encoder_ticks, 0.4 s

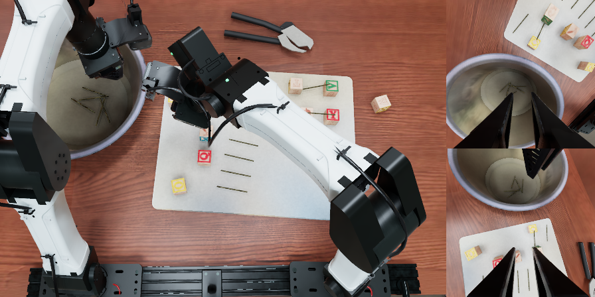R joints 41 105 85 -40 -8 -34, 337 64 164, 29 43 -86, 94 -28 18, 26. L joints -4 119 114 -83 7 62, 406 203 171, 2 -13 -99, -91 -41 3, 27. Camera 16 -7 856, 31 -1 -95, -1 -100 1
2515,3238,3014,1594,1955,1658,26,2007,3406,3347,1108,2126,2749,27

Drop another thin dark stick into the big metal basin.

2461,3173,2946,1505,1949,1552,27,1888,3471,3399,1118,2100,2791,28
